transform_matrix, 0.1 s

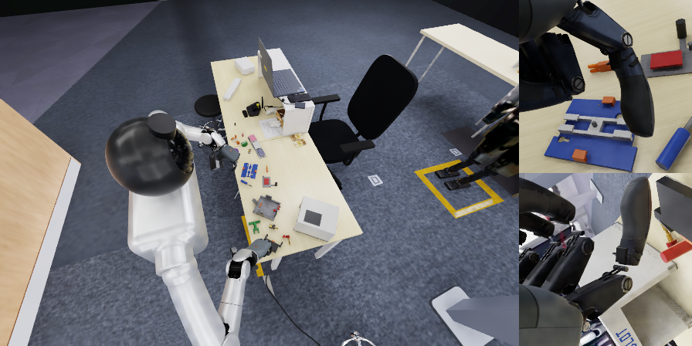R 244 -287 83, 25 -51 -82, 62 74 -27, 63, tips 22 88 51, 7 168 134, -22 86 78, -43 102 82, -63 120 75. L 233 221 139, -19 -22 -96, -80 60 2, 49, tips 19 -58 58, 16 -147 140, -18 -101 59, -38 -117 63, -56 -130 67. Camera 177 -462 1081, 19 52 -83, 94 -34 0
right matrix: -0.744 0.618 0.254 0.244 0.442 0.740 -0.507 -0.287 -0.501 -0.265 -0.824 0.083; gripper: 0.063; thumb: 0.022 0.088 0.051; index: 0.007 0.168 0.134; middle: -0.022 0.086 0.078; ring: -0.043 0.102 0.082; little: -0.063 0.120 0.075
left matrix: -0.567 -0.802 -0.190 0.233 -0.772 0.597 -0.217 0.221 0.287 0.023 -0.958 0.139; gripper: 0.049; thumb: 0.019 -0.058 0.058; index: 0.016 -0.147 0.140; middle: -0.018 -0.101 0.059; ring: -0.038 -0.117 0.063; little: -0.056 -0.130 0.067

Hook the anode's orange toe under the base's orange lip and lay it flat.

right matrix: -0.750 0.611 0.252 0.243 0.431 0.742 -0.514 -0.285 -0.501 -0.277 -0.820 0.083; gripper: 0.060; thumb: 0.022 0.087 0.051
left matrix: -0.568 -0.797 -0.203 0.230 -0.772 0.602 -0.203 0.224 0.284 0.041 -0.958 0.137; gripper: 0.046; thumb: 0.019 -0.057 0.057
